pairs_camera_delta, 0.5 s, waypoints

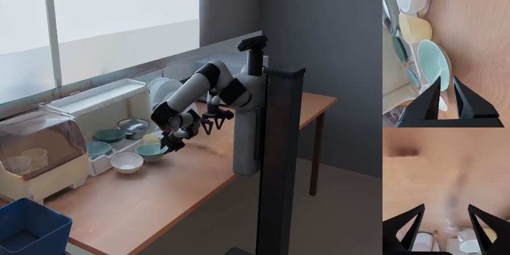R 109 12 2190, 3 95 31, -59 27 -76, 89. L -121 101 2016, -51 57 64, 63 75 -17, 26. Base. Camera 858, 0 -94 -34

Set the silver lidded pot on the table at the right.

L: position x=+16 y=-50 z=-29 rotation rx=+0.7 ry=+0.0 rz=+0.6 grip=+1 | base forward=+0 left=+0 turn_left=+0.0
